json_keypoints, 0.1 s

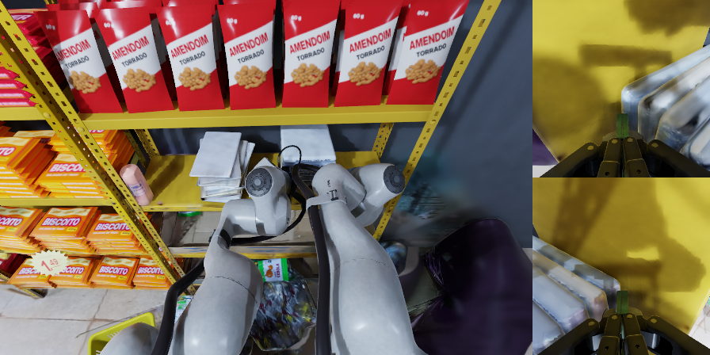R 526 -281 18, 61 24 -76, -79 7 -61, 0. L 535 -161 21, 56 -34 -76, 79 -6 61, 0. Camera -62 -47 752, 66 -3 -75, -8 -100 -3
{"right": {"points": [453.3, -310.1, 108.7, 534.0, -282.2, 23.7, 518.2, -280.7, 11.6]}, "left": {"points": [467.9, -120.0, 111.6, 543.0, -161.4, 27.0, 527.2, -160.2, 14.8]}}

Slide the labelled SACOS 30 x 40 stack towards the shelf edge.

{"right": {"points": [459.3, -311.1, 108.7, 540.3, -283.3, 24.0, 524.2, -281.8, 11.5]}, "left": {"points": [474.3, -120.5, 111.3, 550.1, -161.6, 27.1, 534.0, -160.4, 14.5]}}
